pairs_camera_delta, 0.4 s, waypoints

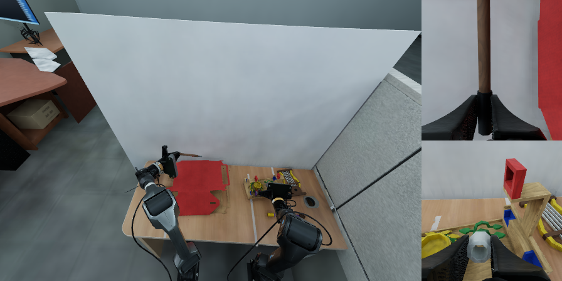R 329 249 932, 9 -30 95, 99 10 -7, 23. L -184 77 937, 52 -38 77, 11 92 38, 15. Camera 924, 3 -69 -72

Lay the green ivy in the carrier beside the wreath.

R: position x=+4 y=+7 z=+7 rotation rx=+1.5 ry=-1.2 rz=-1.8 grip=-12 | L: position x=+0 y=+0 z=+0 rotation rx=+0.1 ry=+0.0 rz=+0.1 grip=-15
